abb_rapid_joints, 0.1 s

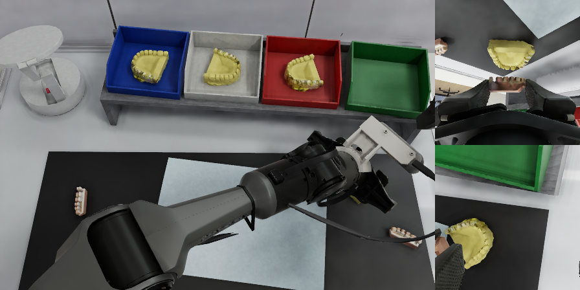R joints -18 98 -70 25 59 -35, 364 -356 163, 27 29 -92, 7 -96 -29, 75. L joints -59 140 -116 6 29 -12, 324 -242 86, 37 -55 -75, 80 59 -4, 51. Camera 1 -1 770, 48 0 -88, -2 -100 -1
T_ROB_R: MoveAbsJ [-18.0,97.6,-70.2,25.2,58.7,-35.3], vmax, fine, tool0;
T_ROB_R: g_MoveTo 75.4;
T_ROB_L: MoveAbsJ [-58.6,140.1,-115.5,6.3,29.3,-11.8], vmax, fine, tool0;
T_ROB_L: g_MoveTo 50.9;

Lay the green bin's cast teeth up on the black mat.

T_ROB_R: MoveAbsJ [-18.3,97.7,-69.8,25.9,58.9,-36.1], vmax, fine, tool0;
T_ROB_R: g_MoveTo 75.9;
T_ROB_L: MoveAbsJ [-58.6,140.2,-115.5,6.4,29.2,-11.8], vmax, fine, tool0;
T_ROB_L: g_MoveTo 39.7;
